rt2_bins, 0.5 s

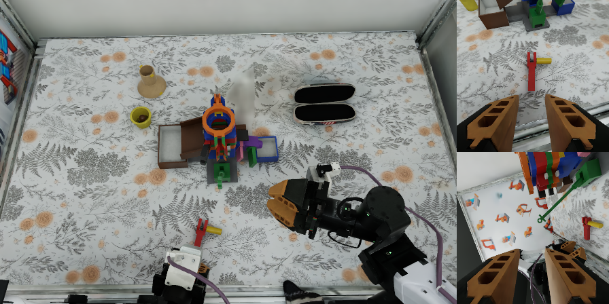R 203 -83 203, 32 94 -8, -27 1 -96, 35. L 104 87 49, 70 -16 -70, -24 -97 -1, 35. Camera 5 -2 845, 42 0 -91, -1 -100 -1

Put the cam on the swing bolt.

0 128 128 128 129 128 129 156 128 128 128 128 129 128 158
